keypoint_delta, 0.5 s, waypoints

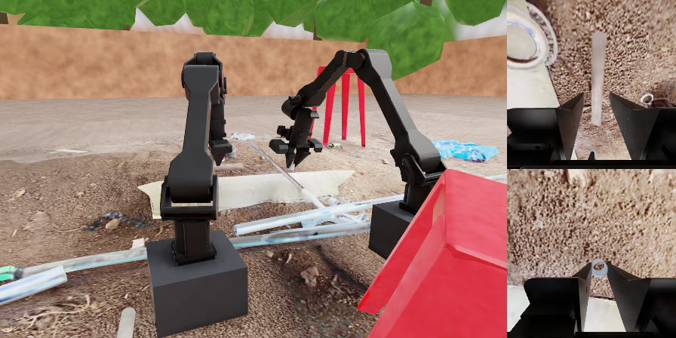R 131 278 1092, -20 95 24, 88 7 48, 18. L -116 240 1010, -1 98 21, -30 -21 93, 39. Camera 372, 0 26 97, 100 0 0

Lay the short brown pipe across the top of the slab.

R500500500516501509484499492 L499527507512508463489491536
